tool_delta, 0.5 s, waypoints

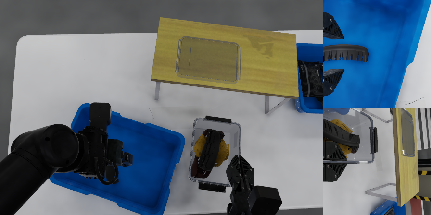R 229 742 111, 8 57 81, 99 5 -13, 4. L -107 828 123, 0 100 0, 100 0 -3, 59. Camera 869, 4 94 33, 100 -4 0

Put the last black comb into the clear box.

R500500500500500500496 L499499527500500498501
